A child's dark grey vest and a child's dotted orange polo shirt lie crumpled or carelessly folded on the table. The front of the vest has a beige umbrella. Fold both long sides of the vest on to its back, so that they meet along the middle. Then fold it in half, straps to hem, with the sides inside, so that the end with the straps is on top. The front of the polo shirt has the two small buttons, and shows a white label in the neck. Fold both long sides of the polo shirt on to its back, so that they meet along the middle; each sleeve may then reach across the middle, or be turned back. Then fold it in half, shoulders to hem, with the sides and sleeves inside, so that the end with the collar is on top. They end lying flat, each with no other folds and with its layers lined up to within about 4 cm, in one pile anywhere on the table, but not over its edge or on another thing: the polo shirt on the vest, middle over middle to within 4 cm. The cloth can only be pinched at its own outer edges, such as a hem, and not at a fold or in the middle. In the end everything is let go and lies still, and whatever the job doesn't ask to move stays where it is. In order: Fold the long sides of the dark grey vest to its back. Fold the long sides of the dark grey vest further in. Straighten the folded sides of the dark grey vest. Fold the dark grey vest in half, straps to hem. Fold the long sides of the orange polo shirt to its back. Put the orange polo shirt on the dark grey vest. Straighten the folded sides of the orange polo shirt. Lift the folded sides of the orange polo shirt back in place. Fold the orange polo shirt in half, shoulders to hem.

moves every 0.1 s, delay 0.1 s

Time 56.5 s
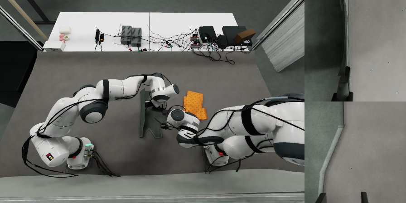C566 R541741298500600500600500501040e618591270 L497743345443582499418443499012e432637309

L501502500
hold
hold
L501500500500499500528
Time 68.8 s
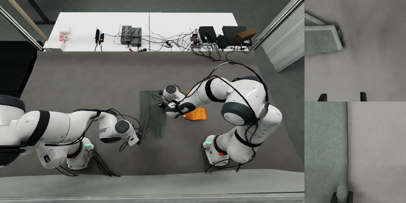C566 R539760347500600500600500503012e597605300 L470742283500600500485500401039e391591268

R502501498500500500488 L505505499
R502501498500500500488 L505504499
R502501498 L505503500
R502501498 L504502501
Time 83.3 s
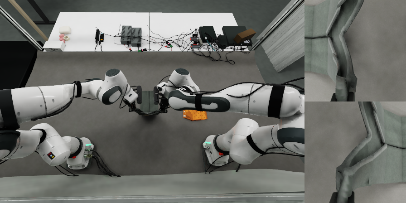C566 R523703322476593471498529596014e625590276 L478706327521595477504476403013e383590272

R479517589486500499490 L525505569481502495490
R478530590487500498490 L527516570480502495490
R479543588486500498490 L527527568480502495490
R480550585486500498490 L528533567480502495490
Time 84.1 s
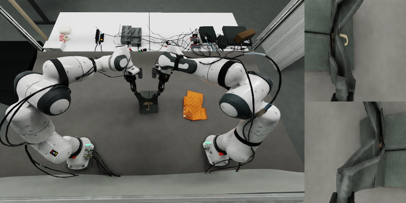C566 R521714360477580445499557582014e600609308 L478718363521583448506446416012e401609309

R487571567487500500490 L525552552483501493490
R487574563488500501490 L525554549485501493490
R489570554491500501490 L525550541489501493490
R490566546494501501490 L525545533492501493490
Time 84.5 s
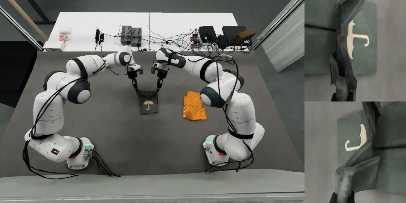C566 R520729374478571434498568573014e593631326 L478734377521574437506434425012e406631327

R491553536497502500490 L525533522494501493490
R492542528498503499490 L524521514495501493490
R493528520499503499490 L522508508497501494490
R495519516500503499490 L521500504497500494490
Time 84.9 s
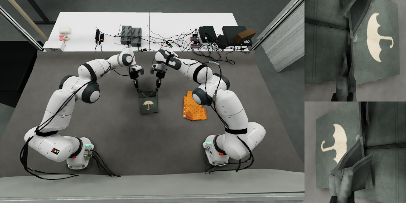C566 R519741382479568430497571570014e592651335 L479746384522571433505431428012e408649335

R497516514500503499490 L519495501498500494490
R499515512500504499490 L518494499498499495490
R501516511500504499490 L518495498497499495490
R501518511500504499490 L517496497497499495490
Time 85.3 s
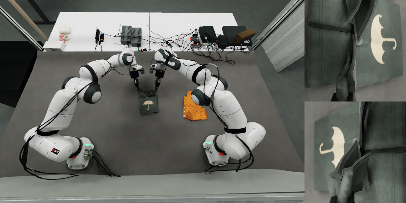C566 R518741383479568430496571570014e591655336 L480746386522571433504431428012e409653336

R501518510500504499490 L515498497498500496490
R499515509 L511501499499500497490
R498510506 L507502500
R497504504 L504501500
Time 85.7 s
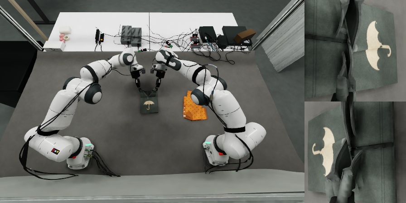C566 R519745385477567430499572569014e592659337 L483745385525569432501429429012e409655336

R497499501
R498497500
R500497499
R501499498 L498499499
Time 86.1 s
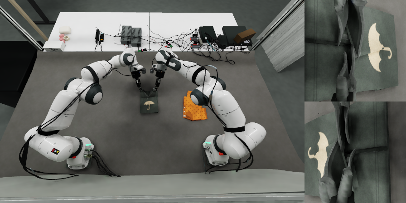C566 R517746386476568431499571570013e592661338 L484746385526568432501429429012e409656336

R502500498 L498499499
R502500498 L498499499
R503500498 L498499499
R503500499 L498499499
R504500499 L498499499
R504500499 L498499499
R504500499 L498499499
R503499499 L498499499
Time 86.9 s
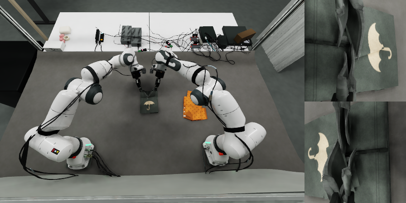C566 R517746386476568431499571570013e592660337 L485746385525568432501429429012e410656336

R502499498 L498500499
R502498499 L498500499
R501498499 L498500500
hold
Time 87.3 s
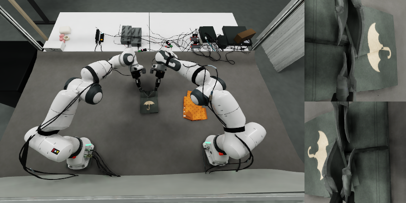C566 R518746385477568431500571570013e592660337 L484745385525568432501429430012e409656336

hold
hold
hold
hold
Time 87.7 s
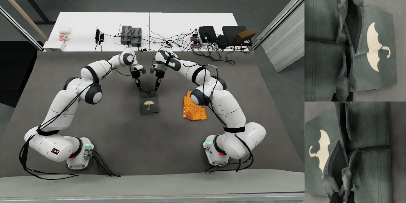C566 R518745385477568431500571570013e592659337 L484745385525568432501429429012e409655336

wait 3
R503502502 L501502501
R506502503 L502502502
R509503504 L502503503
R510503504 L503504504
R508502503500499501527 L503504504500500500527
R506500502499499502527 L503504504500500500527
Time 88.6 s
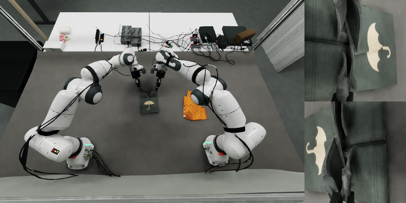C566 R520746386478569431500571571013e592659337 L484745385525568432501429429012e409655336

R503499501499499502527 L503504504500500500527
R502499500499500502517 L503504504500500500517
R502499500 L503504504
R502499500 L502504504
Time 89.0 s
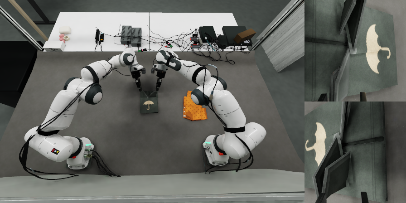C566 R521747386478569431500571571040e593659338 L484745385525569432501429429039e410656336

R501498500 L502502503
R500498500 L501499503
R499497499 L501497502
R498498498 L501496501
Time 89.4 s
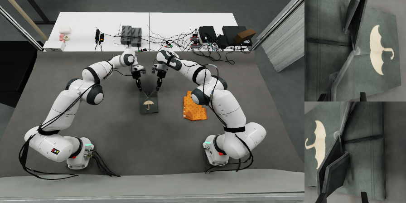C566 R521747387477569431499571571040e593659338 L485747385525568431501429430039e410659337

R499498498 L500497500
R499499499
R506492503501502498492 L494494501502500501500
R512485507501504497492 L488489504505500502500
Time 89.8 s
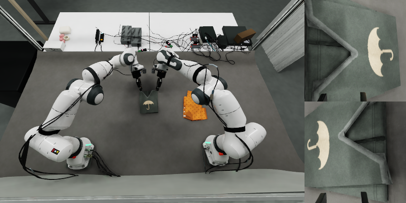C566 R521746386477568431499571570040e594658338 L485746386525569432501429429039e410658337

R526478508503509494492 L477480505511501504500
R538472509504514492500 L466473505517502506500
R550474501505519489500 L455469496523504508500
R557476492505522487500 L448467486526506510500
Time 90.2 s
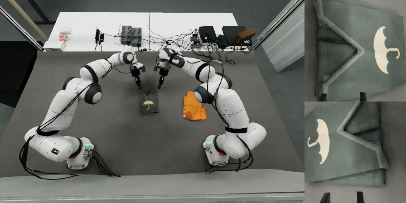C566 R527742390474571434506569572032e596648336 L483743391524575439504436423039e409650334

R562482481505526485500 L442469474529507511500
R565488474506528483500 L438472466530507511500
R568492469508532481500 L434475459532507511500
R570493467509536479500 L431477455532507511500
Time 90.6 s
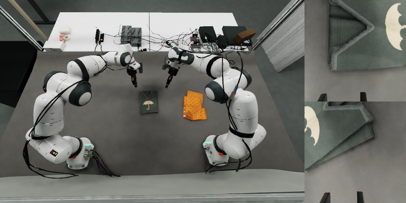C566 R544737388469578445532563571032e602625327 L472735391514592463506462408039e408623321

R576492466511540477500 L432479453529506510500
R580490466512543476500 L436479453526505509500
R580488467512544477500 L446482459519504506500
R578486469512544478500 L456486466514503504500
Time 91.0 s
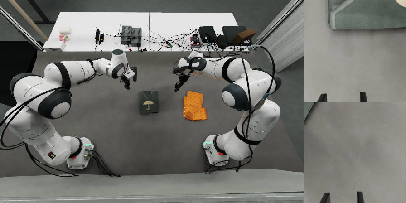C566 R567738379472589465569544558032e610606310 L457729383502599490503490401039e401603302

R572486473512541481500 L469491476508502502500
R566485478512538483500 L479495484505502501500
R560485482511535486500 L487498490503502501500
R556485486510532488500 L490500493503502501500
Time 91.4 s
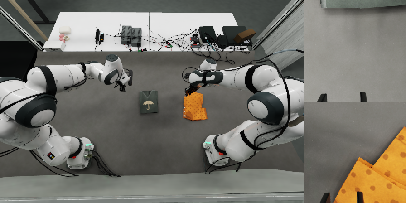C566 R592738368487598485595517527032e625594292 L450726378500600497503497400039e394597293

R558485488510531489500 L491500494503502501500
R562485489510530490500 L492500494
R560491492509525492500 L492499493
R556495495508521495500 L494497493
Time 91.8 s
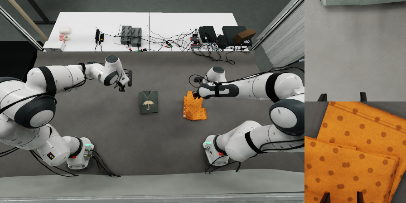C566 R608738361497600494600503506032e635591283 L449727378500600499501499400039e394597293

R538501502506515498500 L496496495
R523505509505511500500 L498497498
R512502515504508500500
R507498519503507500500
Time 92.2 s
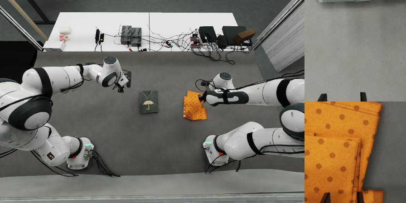C566 R618740355499600497600501496032e641590278 L448726376500600500501500400039e392595291

R507496521503506499500 L501502502
R507495522503506499500 L501503502
R507495522503506499500 L501502502
R507495522503506499500 L501502502
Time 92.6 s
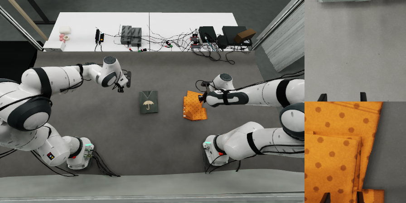C566 R618740355499600498600501496032e641590278 L448725376500600500501500400039e392595291

R507495520502505499500 L501502502
R506496516501503499500 L501502502
R504499511 L501502502
R502502505 L501502502
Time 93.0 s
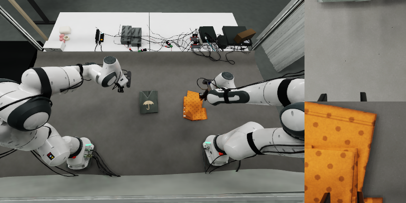C566 R620739359498600501600502491032e641590278 L448725376500600500501500400039e392595291

R501503500 L501502502
R500503498 L502502502
R498501498 L502501502
R497499498 L502500502
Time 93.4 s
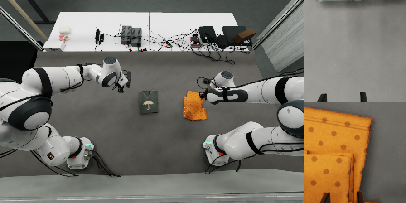C566 R621740360500600500600500491032e640590280 L448726376500600500501500400039e392595291

R497498499 L502500502
R498498499
R499498499
R499498499
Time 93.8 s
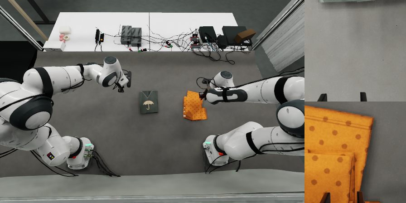C566 R620740360500600500600500491032e639590281 L448726377500600500501500400039e393596291

R499498499
R499498499
R500505500
R500512502500501500500
R501525503500502500500
R501537504500504500500
R502541504500503500500
R505541504
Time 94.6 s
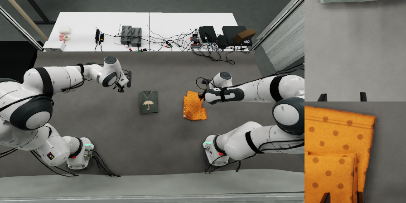C566 R619745360498600500599502487032e635591285 L448726377500600500501500400039e393596291

R506533504
R505523505
R503514506
R502508505
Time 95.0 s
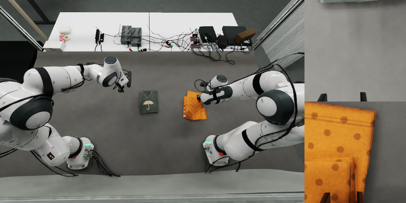C566 R620752360500600498599500487032e629593293 L448726377500600500501500400039e393596291

R502505505
R503504504
R503504503
R503504503
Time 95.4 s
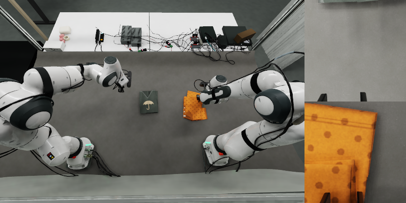C566 R620752361500600499599500487032e628594294 L448726377500600500501500400039e393596291

R503504502
R503504501
R502503500
R501502500
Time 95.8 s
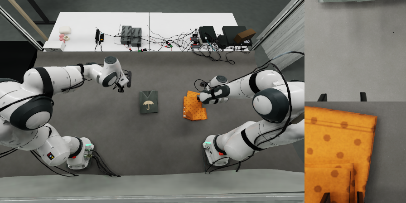C566 R620753361500600500599500488032e627594295 L448726376499600500501500400039e393596291

hold
hold
hold
hold
hold
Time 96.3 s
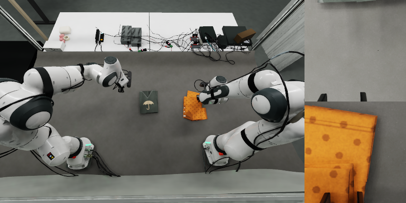C566 R621754361500600500599500488032e626594295 L448726376499600500501500400039e393596291

hold
hold
hold
hold
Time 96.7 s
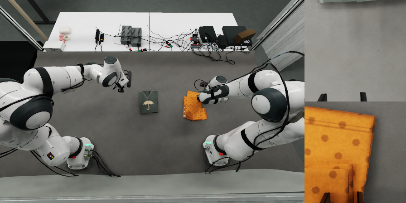C566 R621754361500600500599500488032e626594295 L448726376499600500501500400039e393596291

hold
hold
hold
hold
R500499499500501500468
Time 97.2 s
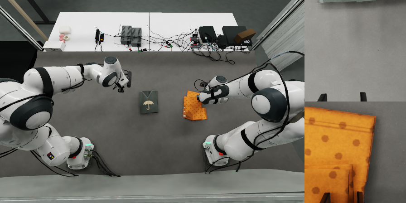C566 R621754362500600500599500488032e626594295 L448726376499600500501500400039e393596291

R500499499500501500468
R500499499500501500469
R500499499500501500484
R500499499500501500488
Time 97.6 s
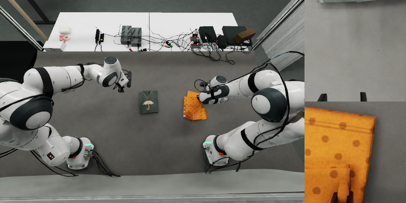C566 R621754362500600500599500488012e626594295 L448726376499600500501500400039e393596291

R500499499500501500488
R500499499500501500488
hold
hold
hold
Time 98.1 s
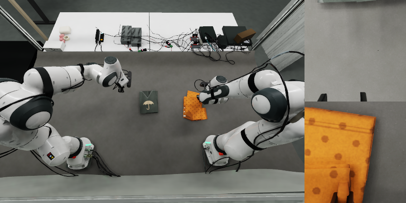C566 R621754362500600500599500487012e626594295 L448726376499600500501500400039e393596291

hold
R499495499
R497492499
R493481499500499499490
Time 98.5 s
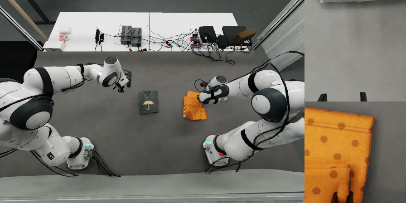C566 R621754362500600500599500486012e627594295 L448726376499600500501500400039e393596291

R489470499500499498490
R479456500500499497490
R472446501501499497490
R463443501501498497490
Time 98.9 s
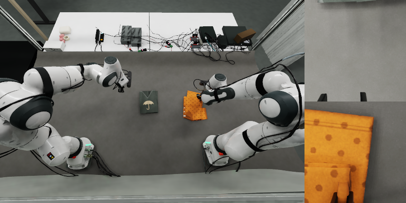C566 R618745362504600499599495486012e632592288 L448726376499600500501500400039e393596291

R458444501501498496490
R451451501501498495490
R448459502501497493490
R444470501501497492490
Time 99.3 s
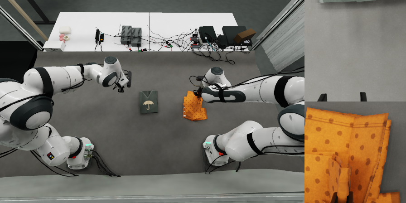C566 R607731362506600500599494486012e638590278 L448726376499600500501500400039e393596291

R442478501500497491490
R440486499500497491490
R438493498500497491490
R441502498499497492490
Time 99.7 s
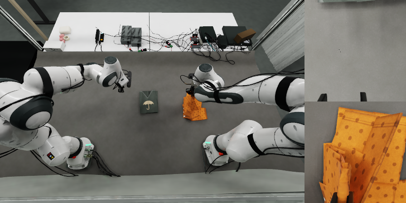C566 R588721360513599501599487488012e635590277 L448726376499600500501500400039e393596291

R444509498499498492490
R455512500498499493490
R464513501498499494490
R476512502497499496490
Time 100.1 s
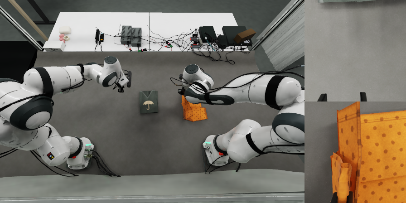C566 R576720359518598502598483490012e630590280 L448726376500600500501500400039e393596291

R484511502497500498490
R488509500
R489508499
R490508498
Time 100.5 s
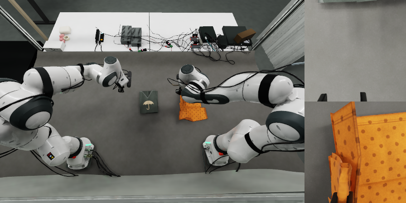C566 R574721360520598502598481490012e626591282 L448726376500600500501500400039e393596291

R490508498
R491508499
R492507500
R495505500
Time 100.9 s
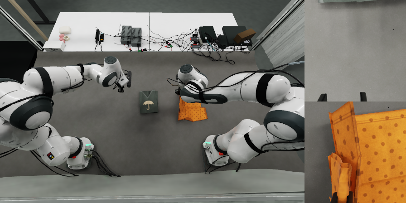C566 R572723359520598501598480490012e624591283 L448726376500600500501500400039e393596291

R498502501
hold
R502497500
R502497499
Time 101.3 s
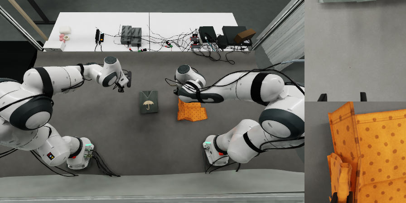C566 R571724360521598500597479490012e622592285 L448726376500600500501500400039e393596291

R502497499
R502497499
R502497499
R502497499
